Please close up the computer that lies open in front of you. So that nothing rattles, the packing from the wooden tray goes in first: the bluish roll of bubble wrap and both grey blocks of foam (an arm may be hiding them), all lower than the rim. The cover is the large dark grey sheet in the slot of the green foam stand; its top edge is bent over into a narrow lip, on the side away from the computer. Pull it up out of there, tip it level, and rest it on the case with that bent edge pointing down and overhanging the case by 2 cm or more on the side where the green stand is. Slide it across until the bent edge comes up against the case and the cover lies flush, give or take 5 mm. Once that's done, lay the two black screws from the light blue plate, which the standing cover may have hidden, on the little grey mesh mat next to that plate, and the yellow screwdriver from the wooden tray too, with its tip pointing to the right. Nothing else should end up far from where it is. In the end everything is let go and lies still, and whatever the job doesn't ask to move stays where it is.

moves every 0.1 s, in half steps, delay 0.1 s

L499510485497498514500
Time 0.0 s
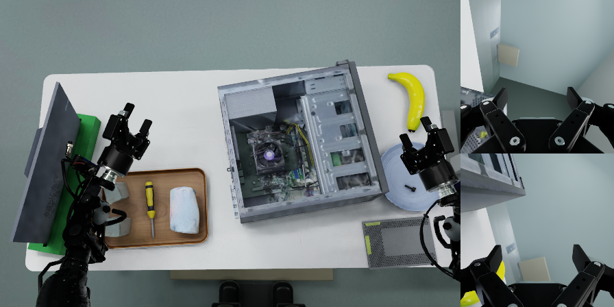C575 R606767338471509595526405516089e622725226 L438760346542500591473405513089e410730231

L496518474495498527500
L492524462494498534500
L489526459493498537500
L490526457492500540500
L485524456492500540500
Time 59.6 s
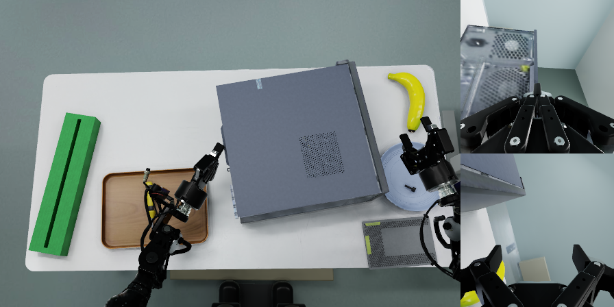C575 R606767338471509595526405516089e622725226 L487777327553490584487401496000e435755220

L500500500500500500500
L500500500
L499500498
hold
hold
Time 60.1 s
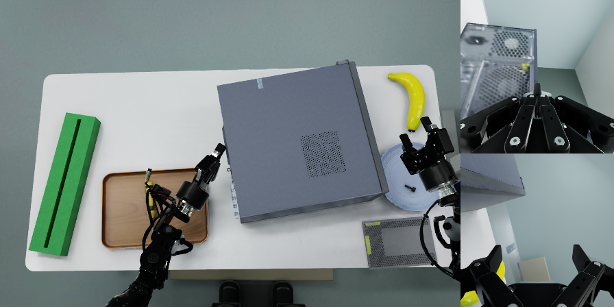C575 R606767338471509595526405516089e622724226 L487777327553490584487401496000e434755220

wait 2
R509506495496496491500 L479502495495504508514
R517512487492490479500 L460506490491508516506
R526514484489488472493 L449508490488510524505
R528514485489488472493 L453508490484512532500
R530516484489488472491 L460504490483514534500
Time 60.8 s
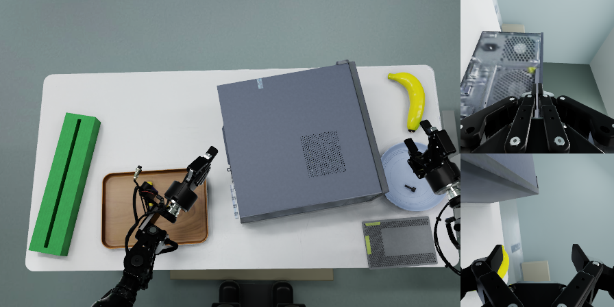C575 R609771335465520591508403525083e624721226 L480779325560507580503400507005e425751218

R530518484489488470494 L464504490482514532500
R530518484489488470492 L467504493482514532507
R528516485489488472495 L469502492485514534507
R528518483489486472493 L474502493485514534509
R528518483489486472495 L476504492482516532505
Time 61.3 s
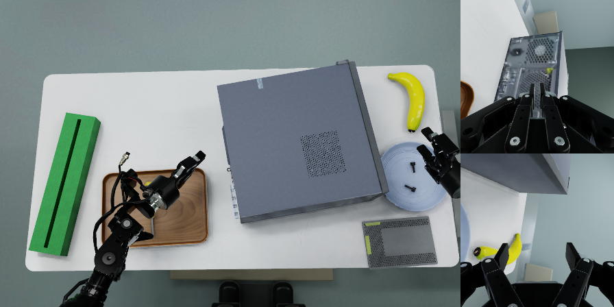C575 R615776330462539584480408534073e626716227 L473782322562539568534408521013e413741220

R530518484489488472493 L476500494482516532508
R530520484489488472495 L475500497484514532506
R528520485489488470493 L480498497484514532511
R528520485489488470495 L481500496484516532508
R528520485489486472493 L474502495484516532519
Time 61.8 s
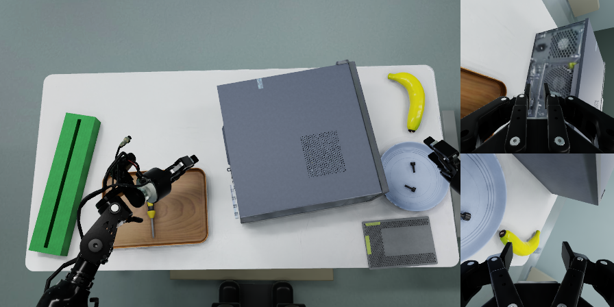C575 R622782326465557574453421539063e626713229 L467784319555567550562427529026e409731228

R528522483489486472495 L465508492484514532515
R522522485489488472493 L452514486484514532514e494446534
R522524485489488472495 L443520481484516532507e493442533
R524524484489486472493 L432518483483514534506
R525524486489486472495 L437516486483514534500
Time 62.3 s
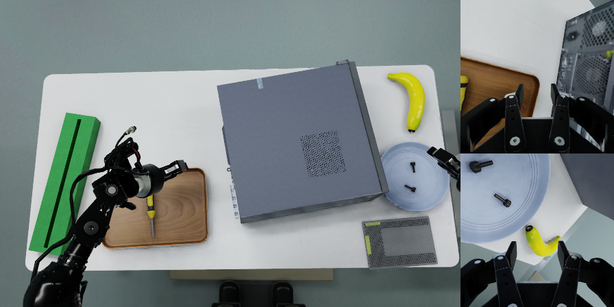C575 R629789321473573564430440539054e625710231 L455790313538588530584454529046e409721236

R521524488490486474493 L444518483484514532500
R521526488490486474495 L451520482484514530500e514454536
R512516493494492483500 L469508492490508519500
R507512495495494487500 L472500500494508517500
R512516491494492483500 L470510490490510519500
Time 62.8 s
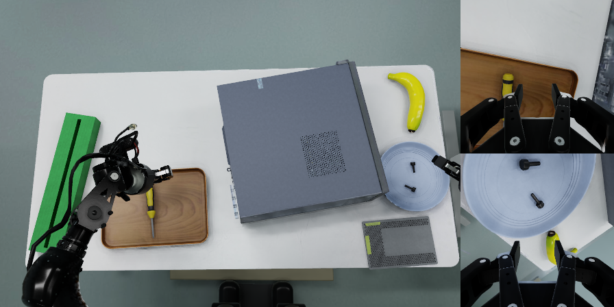C575 R634794318483581556417458536047e623709234 L444795309519597515594478525047e412713242

R512518491494490483500 L469512491490510519500
R503510497496494491500 L487502499495506510500
R503508497497496493493 L489502498497504508500
R505510496496496491493 L486504497495504508500e515478516
R505510496496496491495 L485506495494504511500e518476519
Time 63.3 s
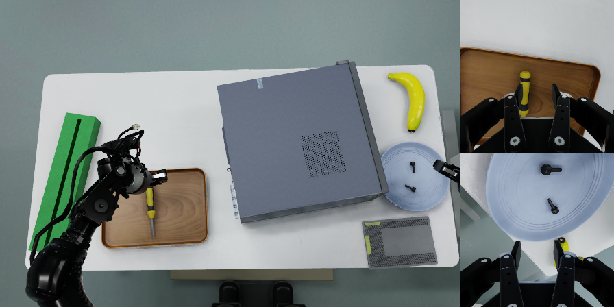C575 R636797316489585551411468533042e623709234 L438798306508599507597491521047e415710245

R501508497497496493500 L490500502497504510500
R501508497497496493500 L494502500498504507500
R501508497497496493500 L490504495496504506500
R501508497497496493500 L490504495494504507500e516480515
R501506497498496494500 L491502499496504506500e519476516
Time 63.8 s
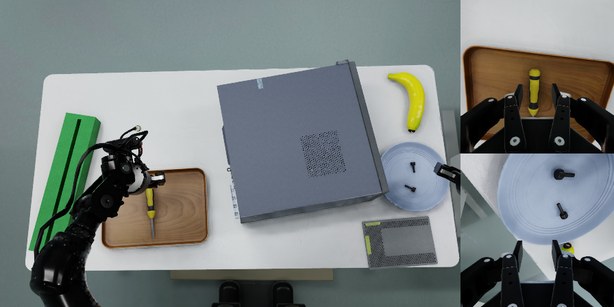C575 R638799315493587549408475531041e622709235 L434800304501600502598499518047e418707248

L499496509
L505496507
hold
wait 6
R477506490486506497500
R455512477474510493500
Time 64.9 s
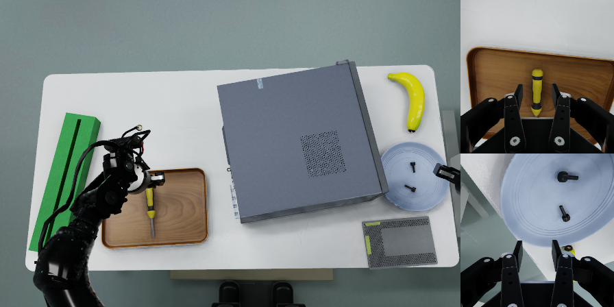C575 R637800313496589544408480533041e621709236 L434799305500600502599500516047e420705250

R435510476472510494504
R437512475472512494500
R435520476470512494505
R436526477469510492500
R458540490483504494500
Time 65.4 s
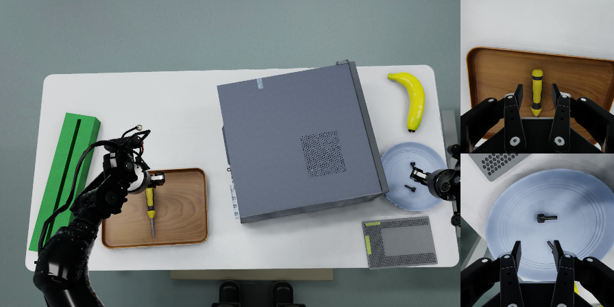C575 R623805306507598518412498547045e617709241 L434799305500600502599500516047e420705250

R477550502496500500500
R497546497
R500536496e473520514
R501520497497500499460e483508511
R503504501499500498460
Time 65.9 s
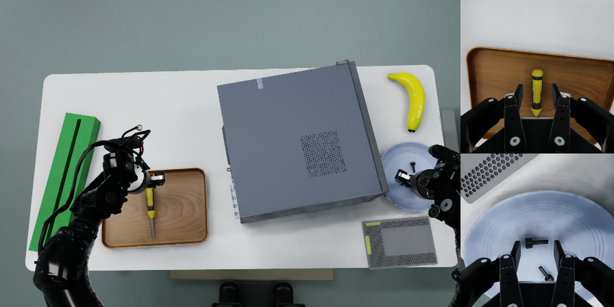C575 R620814306507598516412499547034e610714246 L434799305500600502599500516047e420705250

R499498503500502500467
R500498500500502500471
R501500502500500500471
R500500500500500500471
R502484499
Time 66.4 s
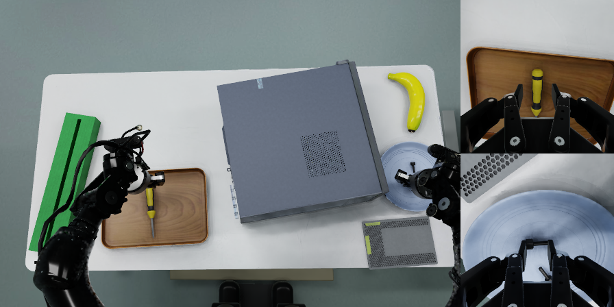C575 R620814306508598516412499547030e610713246 L434799305500600502599500516047e420705250

R500468500
R503438503
R503420503
R506446504
R506480504e504478500
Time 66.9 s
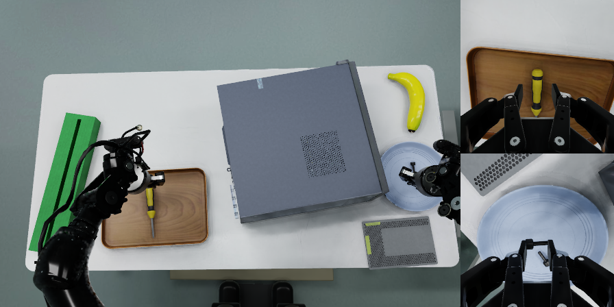C575 R620801306508598516412499547030e614707245 L434799305500600502599500516047e420705250

Re497490503
hold
hold
hold
hold
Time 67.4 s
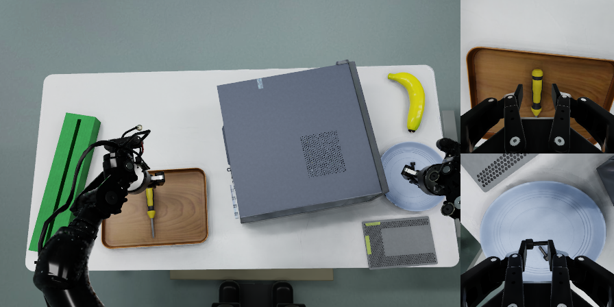C575 R620801306508598516412499547030e616704244 L434799305500600502599500516047e420705250

hold
R487500477
R474500454
R469498441
R473496442
R472496442e517460483
R472496442e510456488
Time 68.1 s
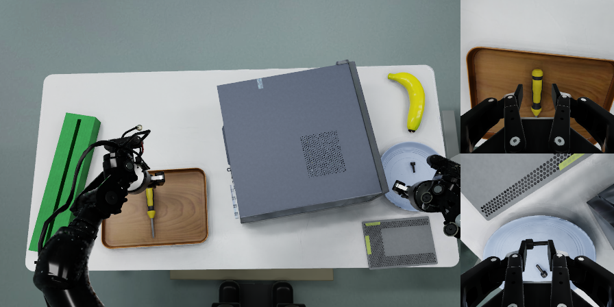C575 R612802293508598515412499548030e621700238 L434799305500600502599500516047e420705250

R470492449
R469494447
R472504442
R472508444e499478498
R484508463e490476508
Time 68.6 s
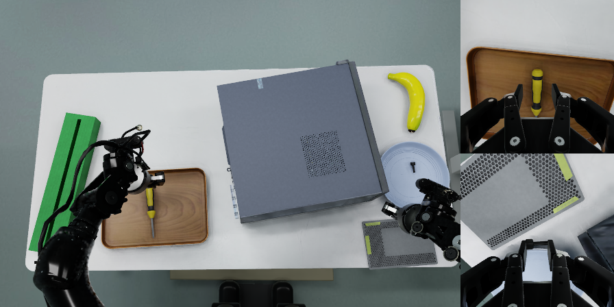C575 R605803279508598516412499548030e623694236 L434799305500600502599500516047e420705250

R488514485
R488526490
R488534481
R492526484e482498520
R496520491e479494523
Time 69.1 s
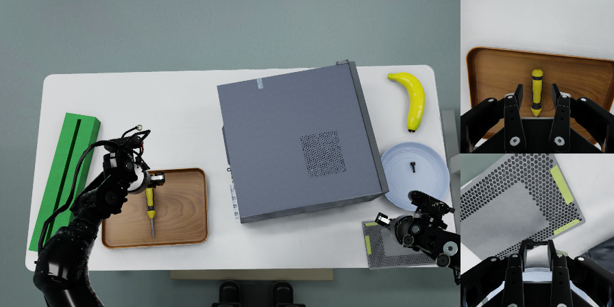C575 R602808276508599515412499548030e621694238 L434799305500600502599500516047e420705250

R499514503
R497514503
R499516498
R500516496
R501516497e483500517
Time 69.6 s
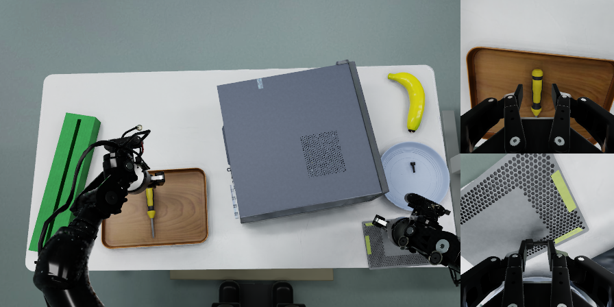C575 R602812276508598516412499547030e618695242 L434799305500600502599500516047e420705250

R501514497e481496518
R499506503500498500517
R497502503501500502517
R500500500500500500515
hold
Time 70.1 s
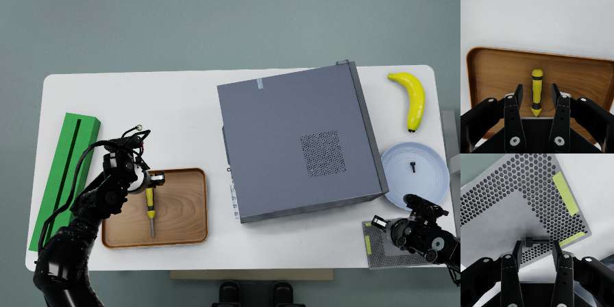C575 R602813276507598516412499547044e616694243 L434799305500600502599500516047e420705250

hold
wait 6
R509478512506492500500
R519458523515484499500
R531458537522478496500
R537468541524474495500
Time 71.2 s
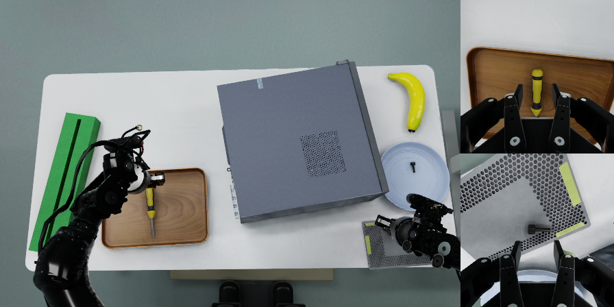C575 R605808280507596525407497537045e618691241 L434799305500600502599500516047e420705250

R537476541525472497500
R539480541526472496500
R543486539526474494495
R544490537524474495495
R541492536522474496494
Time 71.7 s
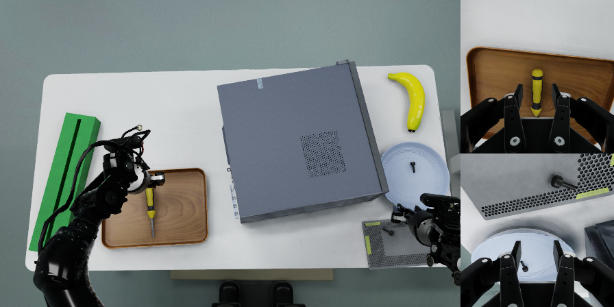C575 R613803292500588548401495509042e622690236 L434799305500600502599500516047e420705250

R540494532519478495500
R533496524516484496500
R526498518511488496500
R522498513507490497500
R516500513507492497500
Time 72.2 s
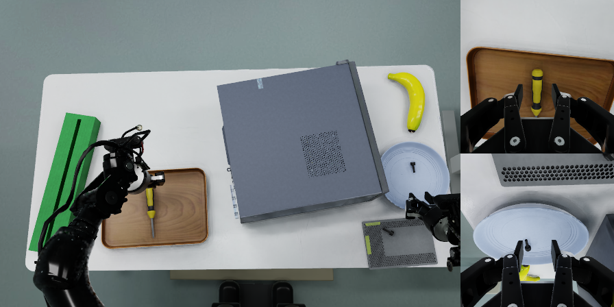C575 R620801299494581559400498493039e624692234 L434799305500600502599500516047e420705250

R515500511506494498500
R510500509504492499500
R511498511506492498500
R510500509506494498500
R509502507504496499500
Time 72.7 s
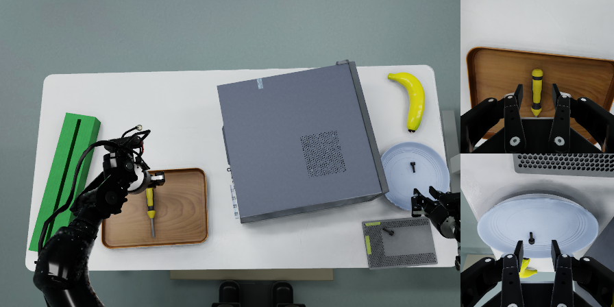C575 R623801302492577563401500487039e624694234 L434799305500600502599500516047e420705250

R504500505
R501500502
hold
hold
R497502527498498501500
R497506553494498500500
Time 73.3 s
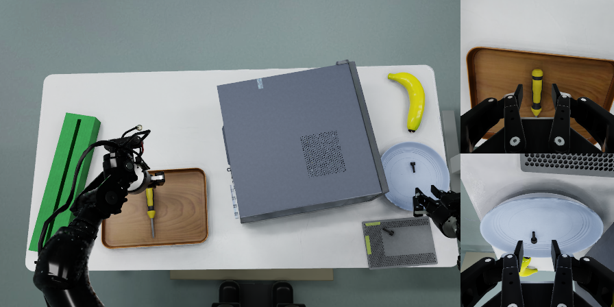C575 R624801303492578562401500486039e622696236 L434799305500600502599500516047e420705250

R495506566492498501500
R493508567489498500500
R494516564491500499500
R492524563494500500500
R492540541
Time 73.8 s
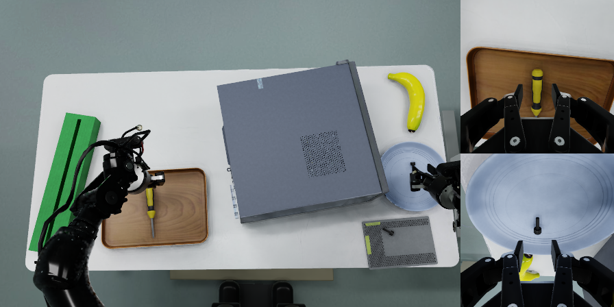C575 R624804320491582556401499487039e615703244 L434799305500600502599500516047e420705250

R493548526
R493546509
R495536504
R496518501498500501461
R497508499498500501461
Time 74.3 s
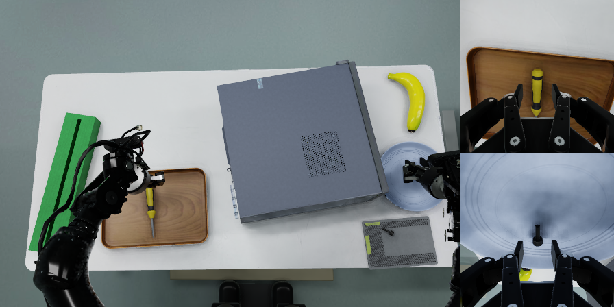C575 R623812324491583556401499486033e609715247 L434799305500600502599500516047e420705250

R500500500500500500475
R500500500500500500489
R500500500500500500489
R502500499500500500489
R502484499
R502470499
R505438502
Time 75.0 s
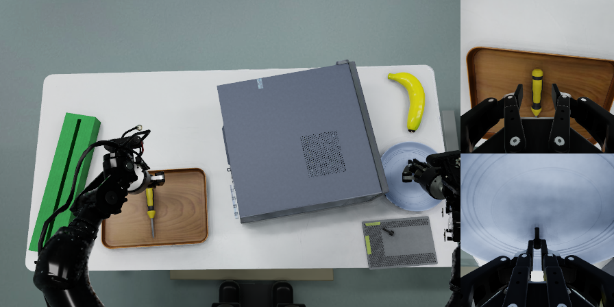C575 R622810323491583555401498486012e610712247 L434799305500600502599500516047e420705250

R505418502
R507440506
R506476504
R503500497
hold
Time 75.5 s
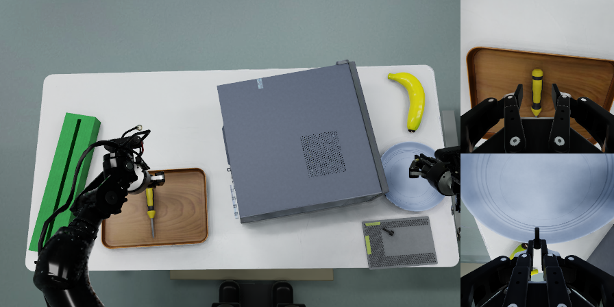C575 R622800324491583555401498486012e613702246 L434799305500600502599500516047e420705250

R504500500
R504500500
hold
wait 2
R496500472
R492500445
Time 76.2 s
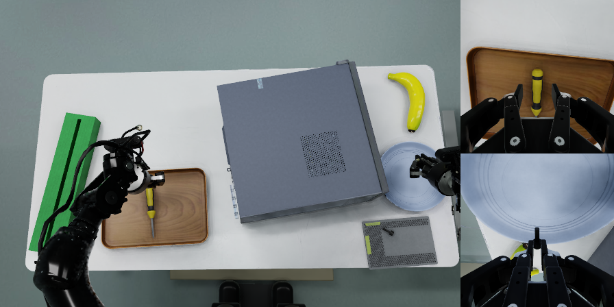C575 R622800322491583555401499486012e614700245 L434799305500600502599500516047e420705250

R494496434
R495494438
R494494438
R493496436
R493496436
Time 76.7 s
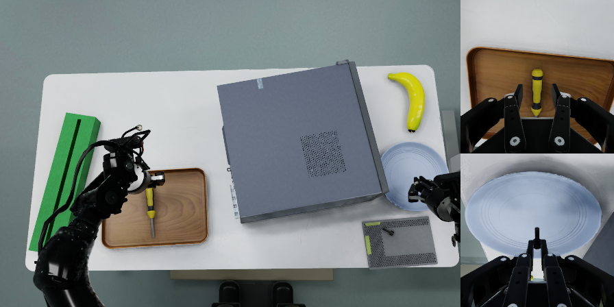C575 R620800305491583555401499485012e621693238 L434799305500600502599500516047e420705250

R493496436
R493494436
R493496436
R493500436
R494504438
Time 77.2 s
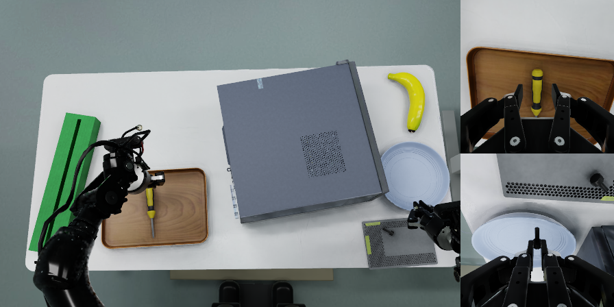C575 R617800288491583555401499485012e625689231 L434799305500600502599500516047e420705250

R497502463
R499518475
R498530479
R495534476
R495524487
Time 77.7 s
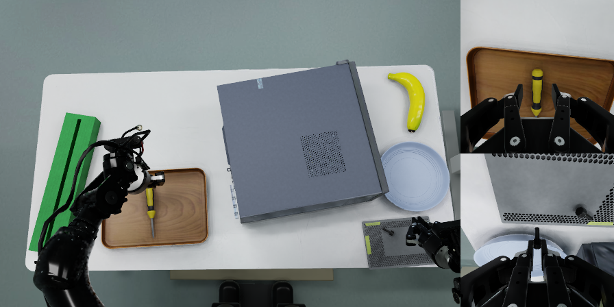C575 R617805280491583555401499486012e627691230 L434799305500600502599500516047e420705250

R499520496
R498518501
R496518501
R496516501
R499516503e502516499
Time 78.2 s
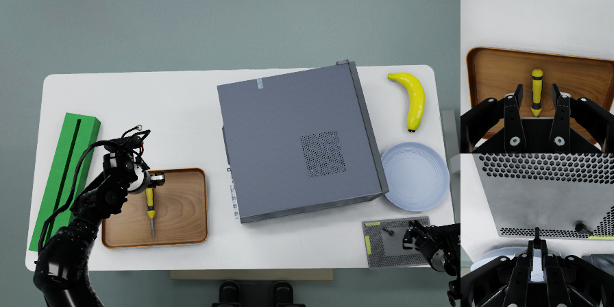C575 R617810280492583555401499486012e626695231 L434799305500600502599500516047e420705250

R497514503e503516497
R500514500
R502508499500500500517
R499502503500500500517
R498500505500500500514
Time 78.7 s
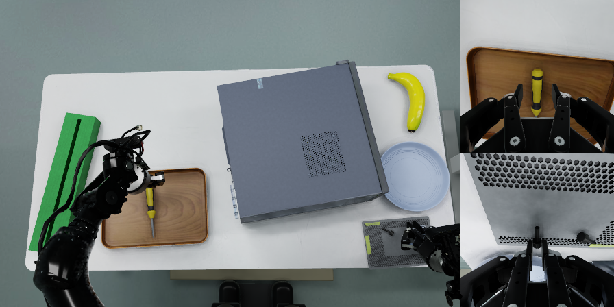C575 R617812279491583555401499486025e626697232 L434799305500600502599500516047e420705250

R498498505
R498498505
R500498504
hold
hold
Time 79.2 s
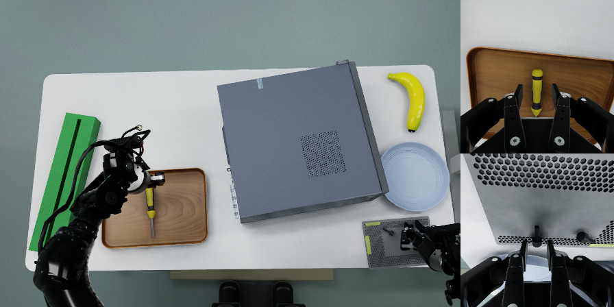C575 R617812280491583555401499486028e626696231 L434799305500600502599500516047e420705250

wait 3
R498470501 L500524500
R498440501 L503548501502498499500
R503452503 L503540497
R499450503502508506500 L502530495e517500511
R488440496497514510500 L500528500e522498513
R488430502497516510500 L500524504
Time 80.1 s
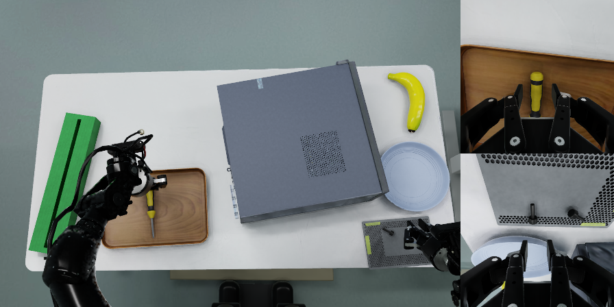C575 R615800279491584554401495490028e629688224 L434808305500600503599499517047e423709251

R484430504497516510500 L503520503
R482428503496518512500 L499520498
R478424504497520514500 L499518498
R486448508500512511500 L497510499
R494478507504504505500 L499504498500500500460e508494505
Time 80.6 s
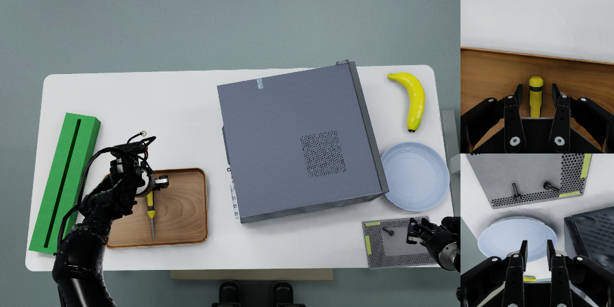C575 R610784280490585552401486504028e632681211 L435812306500600503599499517047e425710252

L498502501500500500460e507492506
L501498504501502502473
R501502497 L501500502500500500488
R501502497 L500500500500500500488
R501502497 L499500498500500500488
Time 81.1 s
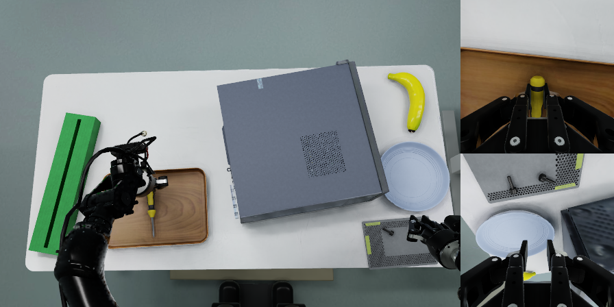C575 R610783280490584553401485504028e632681209 L435812306500600503599499517021e426709253

L501478497
L501452502
L502444506
L507450506
L507460502e503458503
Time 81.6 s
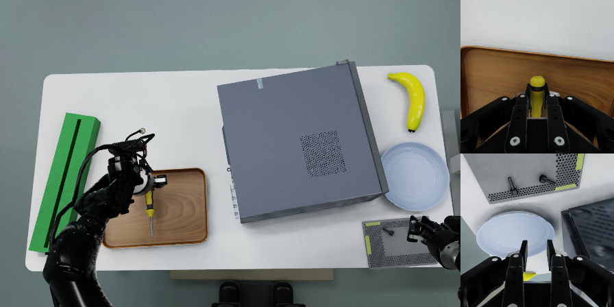C575 R610783280490585552401485504028e632681209 L435803305500600503599500517021e424703253

L507468502e508460505
L505472507
L508478505
L503482501
L503484501e510476505
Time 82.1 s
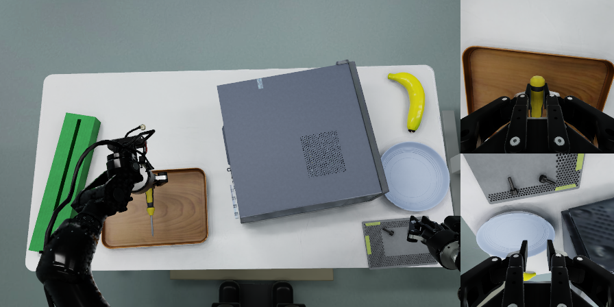C575 R610783280490585552401485504028e632681209 L437797305500600503599499517021e425696253

L503484501e515472505
L506482504
L506486504
L503494501
hold
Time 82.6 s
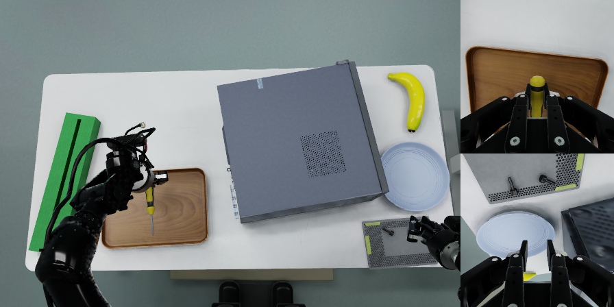C575 R610783280490585552401485504028e632681209 L438795306500600503599499517021e426692253

hold
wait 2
R484490502496506506500 L522484496501488491490
R467478504494512513500 L544468492504476481490
R455466511498514516500 L555458494505472479490
R455466511497512514500 L555458492503470480490e498456488
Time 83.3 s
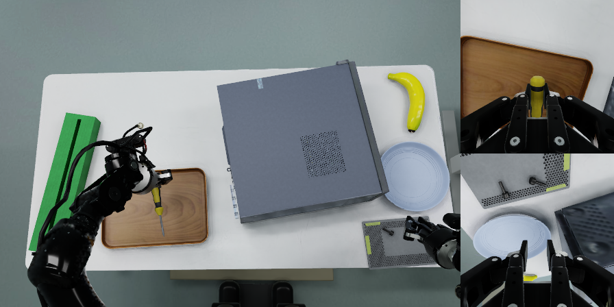C575 R605781279488586550403479513028e632680208 L445790304509599505595489531021e424688252

R447460512497512514506 L553460493503472480490e505454492
R440452512499514513506 L548460497502476484490
R452462510500508511500 L536470499502484489490
R453464511499506509500 L537472497502482489490
R448458509497510510500 L545468494501476485490e508466493
